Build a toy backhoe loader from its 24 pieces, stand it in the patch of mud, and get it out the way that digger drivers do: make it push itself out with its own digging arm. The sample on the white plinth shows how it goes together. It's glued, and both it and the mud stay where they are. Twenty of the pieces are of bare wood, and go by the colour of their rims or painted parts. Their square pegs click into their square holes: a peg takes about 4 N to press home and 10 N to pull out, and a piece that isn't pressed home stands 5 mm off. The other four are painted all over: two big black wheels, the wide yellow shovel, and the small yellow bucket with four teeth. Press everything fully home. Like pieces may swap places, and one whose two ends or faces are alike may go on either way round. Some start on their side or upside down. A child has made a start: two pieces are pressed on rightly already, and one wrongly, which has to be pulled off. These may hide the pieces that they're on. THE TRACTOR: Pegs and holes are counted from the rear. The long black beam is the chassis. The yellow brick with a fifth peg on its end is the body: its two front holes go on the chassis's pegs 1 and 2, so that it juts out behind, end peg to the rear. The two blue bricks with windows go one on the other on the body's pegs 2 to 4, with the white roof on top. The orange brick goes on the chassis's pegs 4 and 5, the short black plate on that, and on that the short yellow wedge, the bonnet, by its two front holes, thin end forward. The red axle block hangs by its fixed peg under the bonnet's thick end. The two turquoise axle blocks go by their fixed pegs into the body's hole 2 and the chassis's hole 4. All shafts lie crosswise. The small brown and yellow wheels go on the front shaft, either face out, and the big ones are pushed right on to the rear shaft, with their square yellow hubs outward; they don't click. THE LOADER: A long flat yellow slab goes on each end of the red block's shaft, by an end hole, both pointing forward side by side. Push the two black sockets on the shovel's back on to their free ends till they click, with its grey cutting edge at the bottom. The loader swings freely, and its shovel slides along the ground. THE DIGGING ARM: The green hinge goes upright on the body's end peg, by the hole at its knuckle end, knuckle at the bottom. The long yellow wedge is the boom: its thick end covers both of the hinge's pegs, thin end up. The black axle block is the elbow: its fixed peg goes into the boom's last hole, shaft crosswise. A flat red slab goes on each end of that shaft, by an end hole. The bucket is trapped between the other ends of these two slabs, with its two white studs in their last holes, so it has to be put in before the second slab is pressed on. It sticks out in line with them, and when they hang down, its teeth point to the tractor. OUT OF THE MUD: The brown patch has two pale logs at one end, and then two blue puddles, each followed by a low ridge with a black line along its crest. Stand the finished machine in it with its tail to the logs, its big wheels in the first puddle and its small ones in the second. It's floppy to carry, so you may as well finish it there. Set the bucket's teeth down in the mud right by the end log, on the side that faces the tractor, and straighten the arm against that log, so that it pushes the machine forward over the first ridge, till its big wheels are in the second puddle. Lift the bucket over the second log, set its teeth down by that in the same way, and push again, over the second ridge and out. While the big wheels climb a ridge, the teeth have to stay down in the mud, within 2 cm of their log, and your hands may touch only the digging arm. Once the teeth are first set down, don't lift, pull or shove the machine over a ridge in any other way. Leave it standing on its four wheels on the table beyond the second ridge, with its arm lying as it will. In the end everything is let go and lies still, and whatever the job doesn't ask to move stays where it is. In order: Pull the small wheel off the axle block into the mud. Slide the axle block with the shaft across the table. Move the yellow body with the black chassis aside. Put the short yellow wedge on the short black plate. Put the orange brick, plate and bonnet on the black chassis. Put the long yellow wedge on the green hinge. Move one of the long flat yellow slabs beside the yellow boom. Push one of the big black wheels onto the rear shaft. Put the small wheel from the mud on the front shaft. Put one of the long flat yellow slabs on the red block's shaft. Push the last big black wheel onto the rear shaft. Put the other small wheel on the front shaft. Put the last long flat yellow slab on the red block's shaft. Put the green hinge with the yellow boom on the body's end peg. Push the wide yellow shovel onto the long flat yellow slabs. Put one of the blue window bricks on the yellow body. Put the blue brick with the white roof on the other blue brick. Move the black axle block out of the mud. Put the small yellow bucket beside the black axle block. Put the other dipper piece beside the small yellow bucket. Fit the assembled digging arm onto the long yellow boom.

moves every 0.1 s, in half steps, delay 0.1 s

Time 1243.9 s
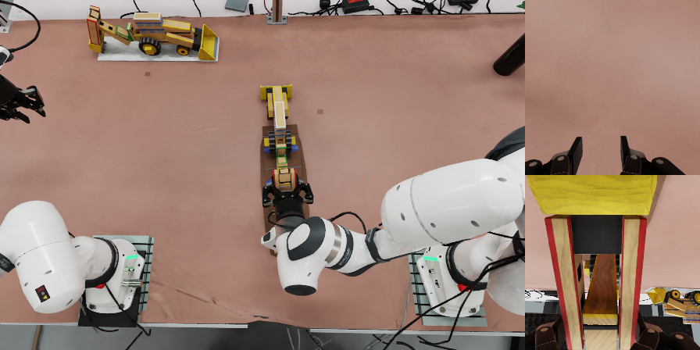C572 R511726321495549587400500494068e598608274 L332701358500600500591500541044e306638242

R498468540522502506490
R498468538520502506490
R498470534518502506490
R498474528516504506490
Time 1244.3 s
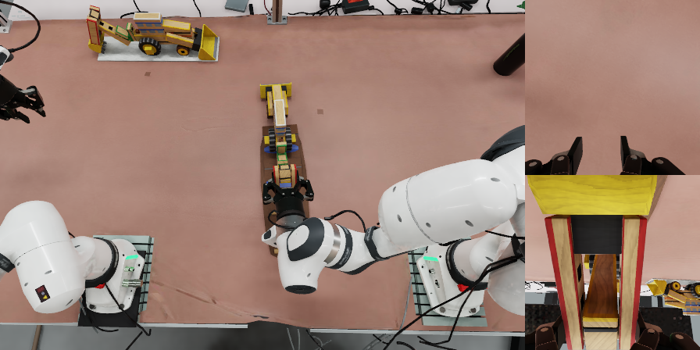C572 R511725324494543590400500493068e597608274 L332701358500600500591500541044e306638242

R498476524514504506490
R498478524512504506490
R498478524512504506490
R498478524512504506490
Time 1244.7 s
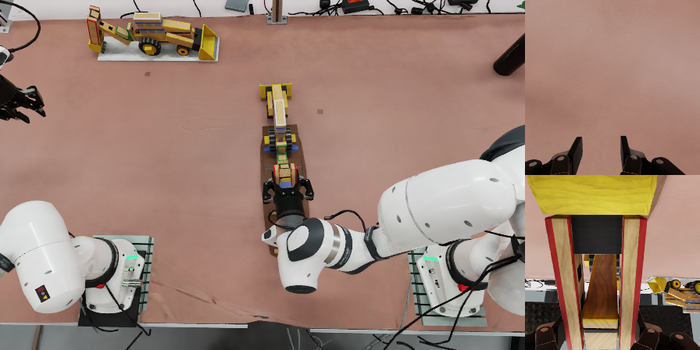C572 R511724324494542591400500494068e597609274 L332701358500600500591500541044e306638242

R496482520510502504490
R496488512506502502490
R498494504
R498496500
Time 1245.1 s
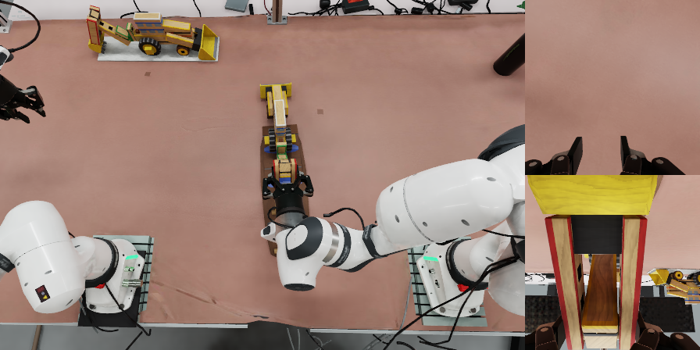C572 R511722327495537593400499495068e596609274 L332701358500600500591500541044e306638242

hold
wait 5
R498500498
R498502496
R498504492504498500490
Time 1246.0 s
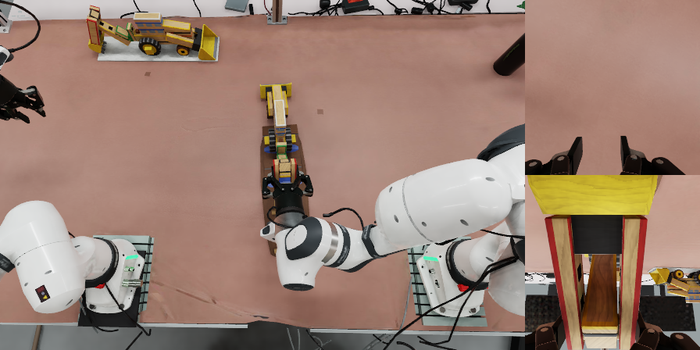C572 R511722327495537593400499495068e596609274 L332701358501600500591500541044e306638242

R500508488508498500490
R500512484510498500490
R500514482512498500490
R500518484512498500490
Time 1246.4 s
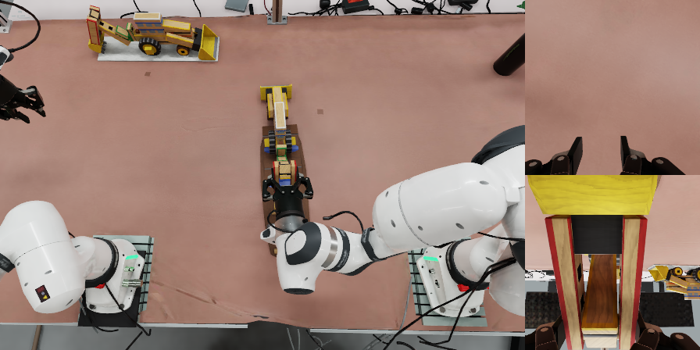C572 R511722325495534594400498495068e594610274 L332701358501600500591500541044e306638242

R500520486512500500490
R500524486512500500490
R500526488512500498490
R500524492508500498490
